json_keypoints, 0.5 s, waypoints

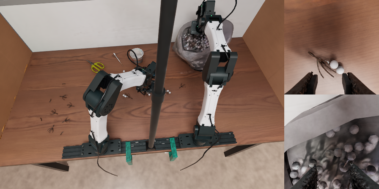R 584 -332 242, 68 -11 -72, -16 -99 0, 32. L 317 -13 65, 35 -8 -93, -24 -97 0, 27. Camera -199 43 879, 51 -3 -86, -8 -100 -2
{"right": {"points": [501.4, -318.8, 328.9, 587.7, -306.3, 242.4, 579.4, -358.0, 242.5]}, "left": {"points": [275.3, -2.6, 177.0, 311.2, -35.6, 64.8, 322.4, 10.4, 64.8]}}

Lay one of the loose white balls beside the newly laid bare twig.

{"right": {"points": [425.9, -176.1, 356.0, 495.1, -147.9, 258.5, 496.6, -200.3, 258.5]}, "left": {"points": [261.3, 157.6, 186.3, 311.0, 155.4, 74.5, 290.8, 198.5, 74.8]}}
